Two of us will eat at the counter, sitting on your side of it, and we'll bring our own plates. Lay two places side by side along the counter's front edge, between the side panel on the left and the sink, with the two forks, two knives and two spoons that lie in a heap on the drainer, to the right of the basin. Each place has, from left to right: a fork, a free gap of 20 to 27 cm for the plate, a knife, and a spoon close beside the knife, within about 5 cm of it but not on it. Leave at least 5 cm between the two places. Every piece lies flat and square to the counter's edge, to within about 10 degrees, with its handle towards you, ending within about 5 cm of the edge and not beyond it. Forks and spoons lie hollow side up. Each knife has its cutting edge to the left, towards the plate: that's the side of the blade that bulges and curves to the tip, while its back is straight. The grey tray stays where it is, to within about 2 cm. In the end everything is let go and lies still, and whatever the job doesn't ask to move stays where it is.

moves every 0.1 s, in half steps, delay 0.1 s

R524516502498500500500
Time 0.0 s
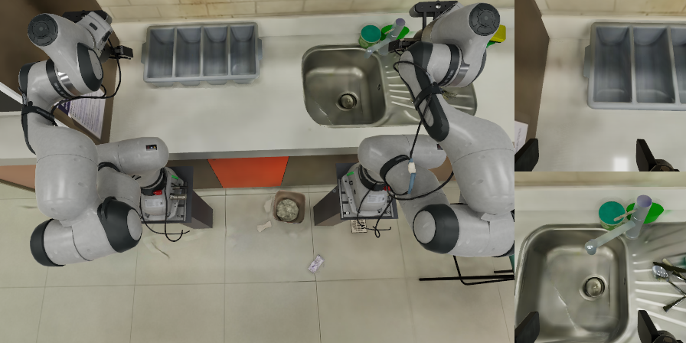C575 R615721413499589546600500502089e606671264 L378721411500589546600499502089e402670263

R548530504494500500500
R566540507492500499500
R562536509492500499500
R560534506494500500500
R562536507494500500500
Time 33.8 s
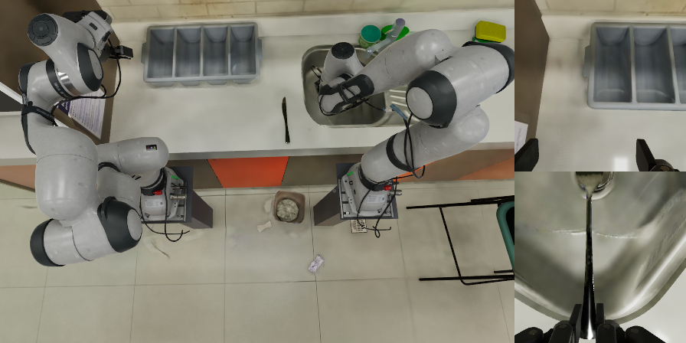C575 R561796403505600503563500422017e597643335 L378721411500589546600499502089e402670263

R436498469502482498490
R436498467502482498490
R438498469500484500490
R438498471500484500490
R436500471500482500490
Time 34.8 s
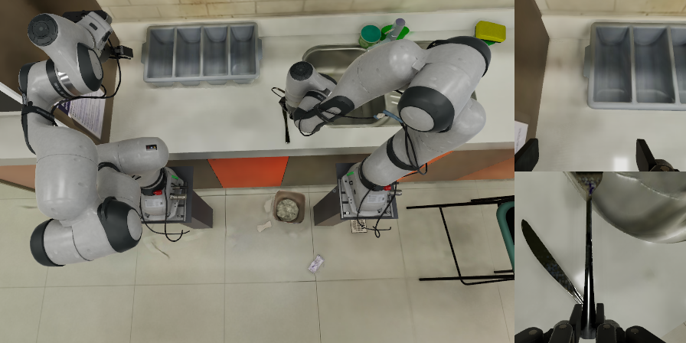C575 R528795388504600506585500447017e589644336 L378721411500589546600499502089e402670263

R434500475500482498490
R436500475500482498490
R434500475500482500490
R434500477502482500490
R434500477502482500490
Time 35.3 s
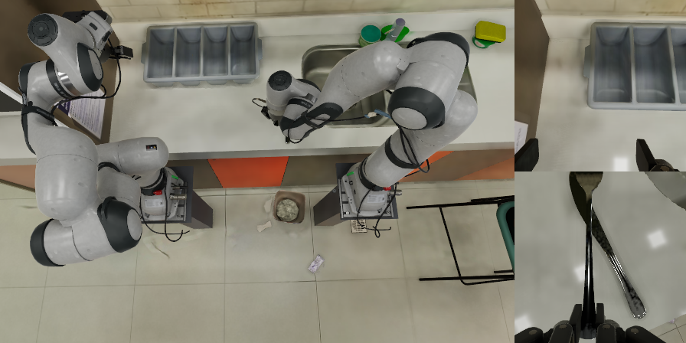C575 R511795381503600507593500463017e582646339 L378721411500589546600499502089e402670263

R433500479502482498490
R433500481500482500490
R433500483500482500490
R433500485502480500490
R431500487502480498490
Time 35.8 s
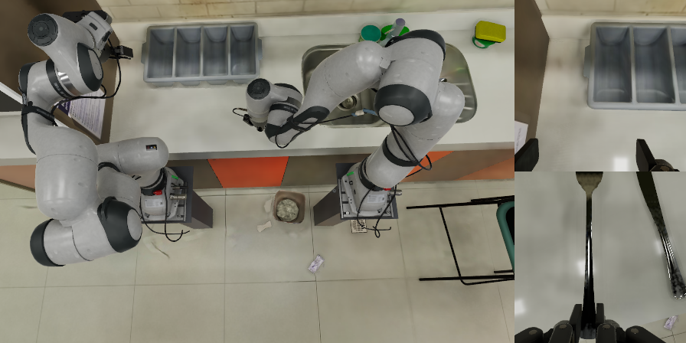C575 R495795377502600509597500477017e575649343 L378721411500589546600499502089e402670263

R429500487502482498490
R429500491500482500490
R430502491500482500490
R432504491500482500490
R434520491502484498490
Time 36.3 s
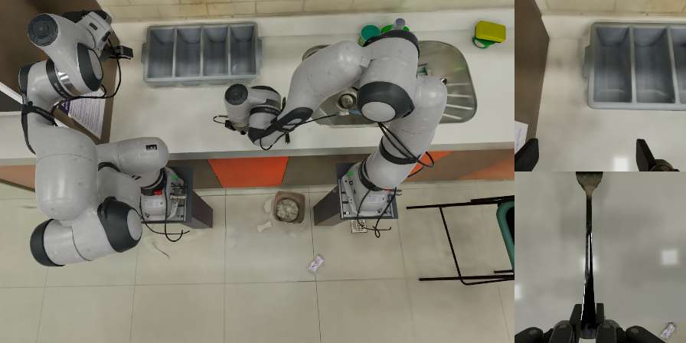C575 R476795373501600510600500496017e565655348 L378721411500589546600499502089e402670263

R440534492502486500490
R448540494502490500490
R466522499
R486520501
R498526500
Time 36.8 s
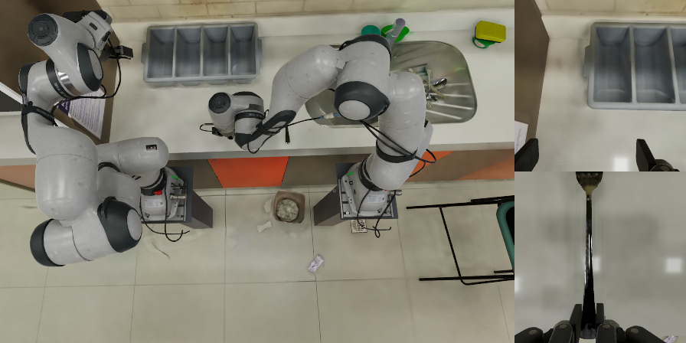C575 R465803372500599510600500503017e556663352 L378721411500589546600499502089e402670263

R496536498
R492528499
R494516502
R496512502
R496516500
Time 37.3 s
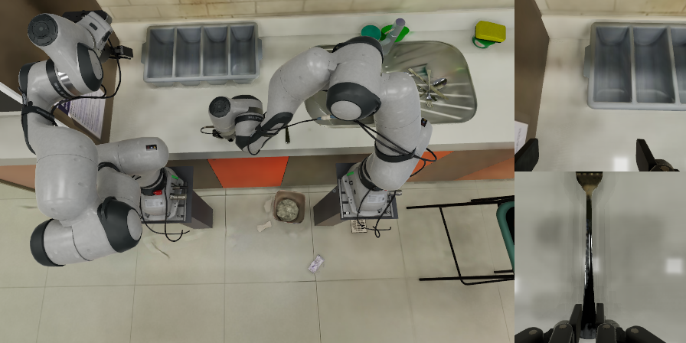C575 R465809372500599511600499503017e553666353 L378721411500589546600499502089e402670263

R494514500
R494514500
R496512500
R498506500
hold
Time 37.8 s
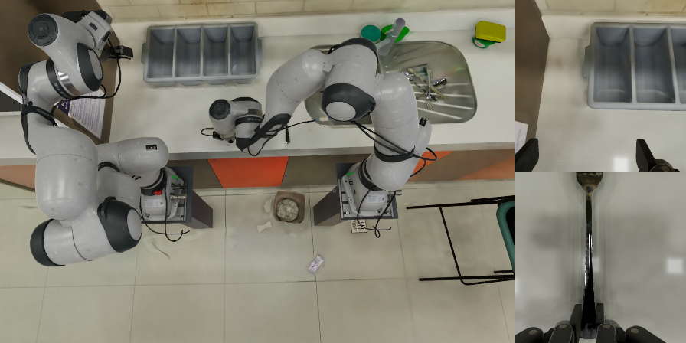C575 R465813372500599510600499503017e551668353 L378721411500589546600499502089e402670263

R496496500
hold
hold
hold
hold
R500498500500498500521
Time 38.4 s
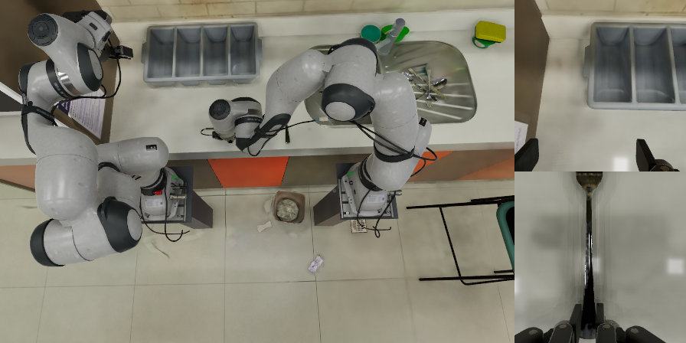C575 R464813372500599511600500503017e552667353 L378721411500589546600499502089e402670263

R502498500500498500521
R502454500500500500521
R504412500498500500513
R529394508
R555416514498502498500
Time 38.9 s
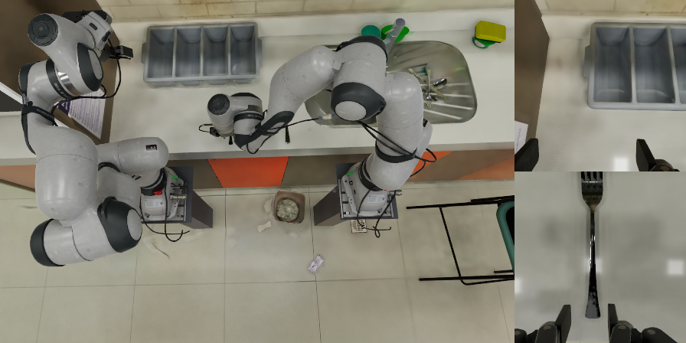C575 R465798373500599511600500503038e557662351 L378721411500589546600499502089e402670263

R570466523
R566488523
R561500521496500502500
R563500521
R564498523
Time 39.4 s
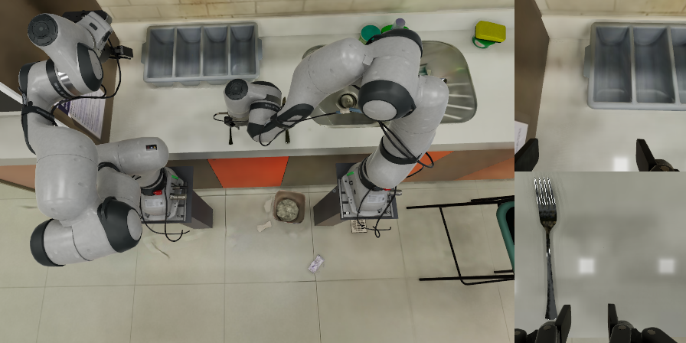C575 R483793379501600510600499502038e570652346 L378721411500589546600499502089e402670263

R565500521498502502500
R563500521
R564500525
R562500523
R562500523
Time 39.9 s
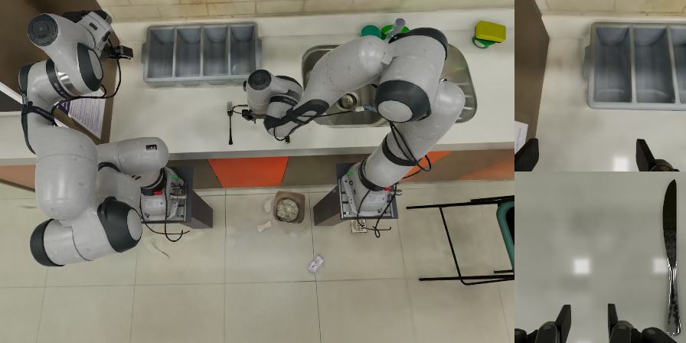C575 R500793385500600509600500501038e578648343 L378721411500589546600499502089e402670263

R564500525498502500500
R564500525
R562500525
R562500523
R564500523498500502500
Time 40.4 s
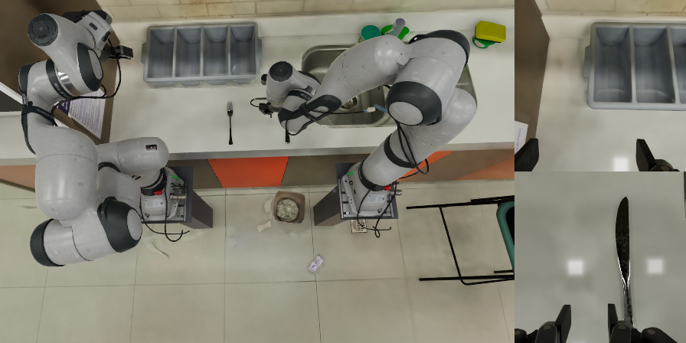C575 R516793392501600508600499499038e585646339 L378721411500589546600499502089e402670263

R564500525
R562500525498502502500
R562500525
R562500525
R564500525
